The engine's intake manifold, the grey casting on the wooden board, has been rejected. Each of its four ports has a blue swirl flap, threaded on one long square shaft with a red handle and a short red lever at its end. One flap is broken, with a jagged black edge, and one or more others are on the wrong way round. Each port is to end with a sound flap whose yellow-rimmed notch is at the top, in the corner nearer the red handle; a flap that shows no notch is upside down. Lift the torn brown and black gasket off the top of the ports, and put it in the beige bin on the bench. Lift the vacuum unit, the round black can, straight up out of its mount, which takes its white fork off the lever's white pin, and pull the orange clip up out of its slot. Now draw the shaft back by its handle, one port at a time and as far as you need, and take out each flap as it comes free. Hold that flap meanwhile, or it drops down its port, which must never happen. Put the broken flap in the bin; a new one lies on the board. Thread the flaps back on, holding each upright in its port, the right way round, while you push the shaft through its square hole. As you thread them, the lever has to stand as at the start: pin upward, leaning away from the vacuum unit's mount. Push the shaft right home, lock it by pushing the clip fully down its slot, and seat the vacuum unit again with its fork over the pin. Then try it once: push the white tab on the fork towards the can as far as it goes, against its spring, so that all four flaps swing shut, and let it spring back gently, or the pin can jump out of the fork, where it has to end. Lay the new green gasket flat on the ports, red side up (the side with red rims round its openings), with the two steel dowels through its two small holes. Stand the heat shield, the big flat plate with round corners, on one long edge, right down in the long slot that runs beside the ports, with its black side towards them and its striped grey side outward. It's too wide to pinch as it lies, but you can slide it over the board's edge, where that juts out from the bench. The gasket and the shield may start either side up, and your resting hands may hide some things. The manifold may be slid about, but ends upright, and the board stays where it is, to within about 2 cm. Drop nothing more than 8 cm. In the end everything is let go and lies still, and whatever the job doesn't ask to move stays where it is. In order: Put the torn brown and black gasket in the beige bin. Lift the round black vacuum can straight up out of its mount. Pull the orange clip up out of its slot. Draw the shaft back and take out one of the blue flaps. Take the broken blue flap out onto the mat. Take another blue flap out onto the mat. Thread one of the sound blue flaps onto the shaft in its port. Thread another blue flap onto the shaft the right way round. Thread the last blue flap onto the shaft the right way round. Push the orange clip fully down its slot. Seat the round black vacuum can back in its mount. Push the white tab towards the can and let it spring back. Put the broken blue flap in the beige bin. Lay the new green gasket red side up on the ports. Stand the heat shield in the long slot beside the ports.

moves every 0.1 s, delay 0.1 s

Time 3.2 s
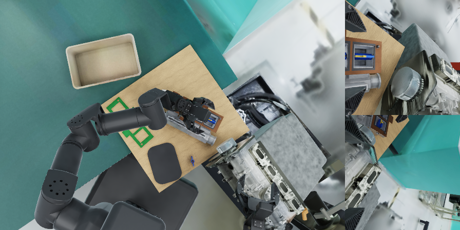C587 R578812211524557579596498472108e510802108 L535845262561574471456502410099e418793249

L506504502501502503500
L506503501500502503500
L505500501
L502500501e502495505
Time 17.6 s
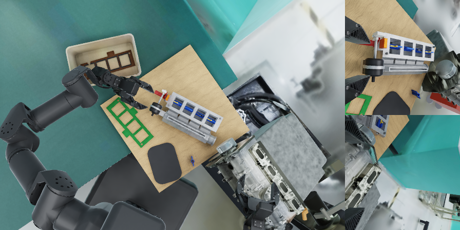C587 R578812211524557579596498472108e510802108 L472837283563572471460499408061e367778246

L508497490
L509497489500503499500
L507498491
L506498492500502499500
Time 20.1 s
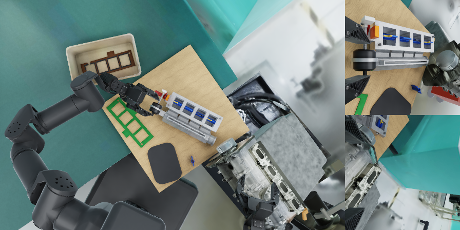C587 R578812211524557579596498472108e510802108 L477844277562571467454500411061e371782245

L500508500
L500505500
L500502500
hold
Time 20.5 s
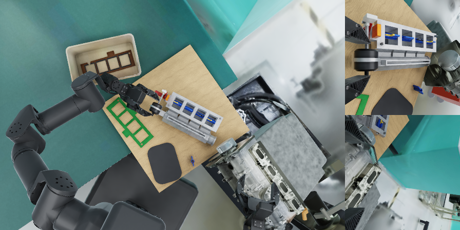C587 R578812211524557579596498472108e510802108 L477846276562571467454499411061e371783244

hold
L500501500500500499492
L500501500500500499492
L500501500500500500484
L501500501500500500484
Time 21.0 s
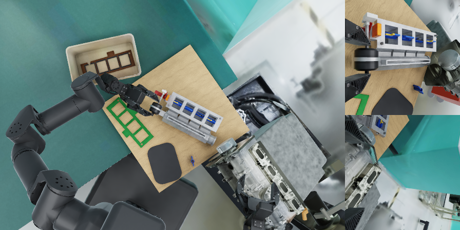C587 R578812211524557579596498472108e510802108 L477846276563571467454500411054e371783244

L500499501500500500484
L500499501500500500484
L500499501500500500484
L500499501500500500492
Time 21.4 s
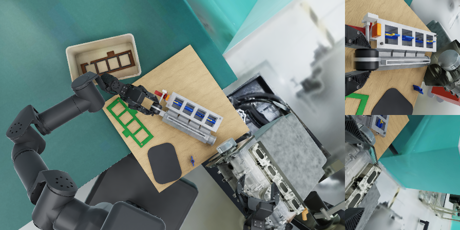C587 R578812211524557579596498472108e510802108 L477847276563571467454500411042e371783244

L500499501500500500492
L500499501500500500492
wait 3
L499500497500498500490
L498500493500497500490
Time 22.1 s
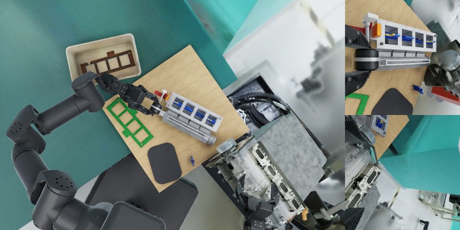C587 R578812211524557579596498472108e510802108 L477846276563571467454500411042e371783244

L497500491500496500490
L497500489500496500490
L497501487499497500490
L497501487499497500490
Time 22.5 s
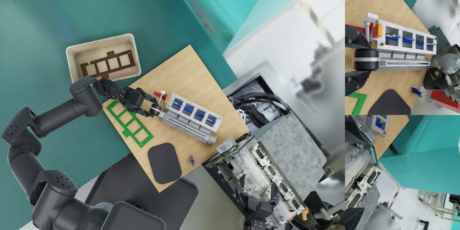C587 R578812211524557579596498472108e510802108 L476846274565571472460501408042e367782242

L497501487499497500490
L497501487499497500490
L498501490
L498501490499498500490
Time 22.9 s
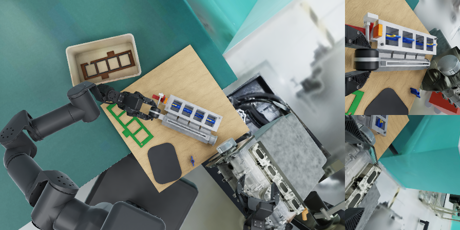C587 R578812211524557579596498472108e510802108 L475846272566571475465501407042e364781240

L498501489499497500490
L499501490
L499501490499499500490
L498501489499498500490
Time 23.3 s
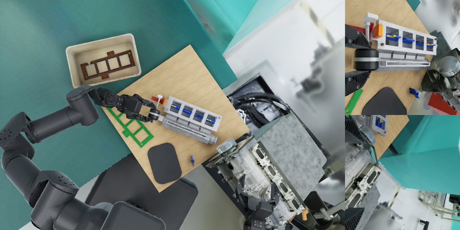C587 R578812211524557579596498472108e510802108 L475846270567571478468501405042e362781238

L498501489
L499501492
L500501494
L500501494
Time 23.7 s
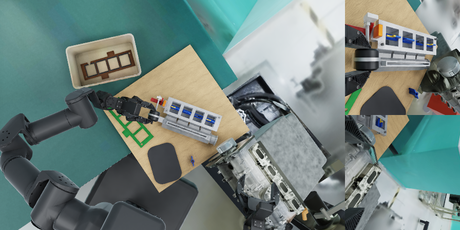C587 R578812211524557579596498472108e510802108 L474846268568571479470501405042e361780237

L500501494
L500501494
L500501494
L500501494
L500501494
L500501498499503500490
L501500501499505500490
L501493501499504500490
L501485500
L501474500
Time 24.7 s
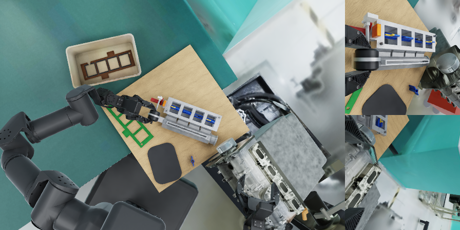C587 R578812211524557579596498472108e510802108 L475845268566571475466499406042e362780239

L501468500
L499466506498499498490
L497466512495497495490
L495471521491494492490
